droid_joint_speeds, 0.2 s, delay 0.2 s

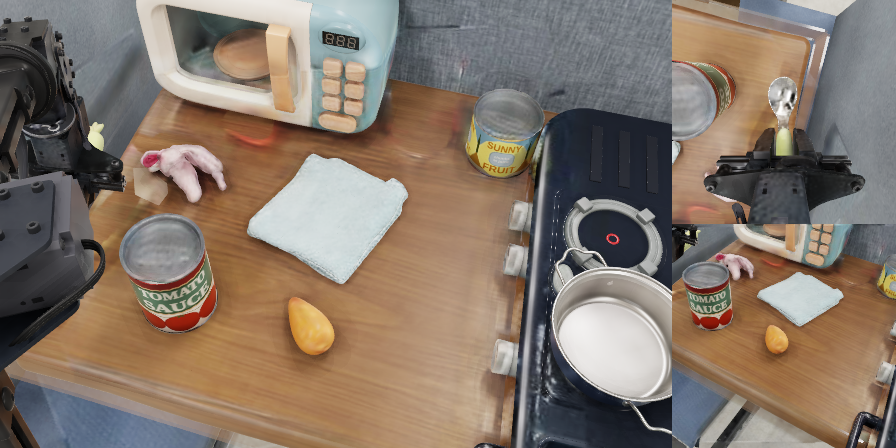R joints 35 16 9 8 67 16, 265 213 79, -8 7 -99, -27 96 9, 18. Camera -5 -120 576, 53 20 -82, 35 -94 0

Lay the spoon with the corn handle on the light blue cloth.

[-0.52, 0.05, -0.21, 0.00, 0.24, -0.72, 1.00]
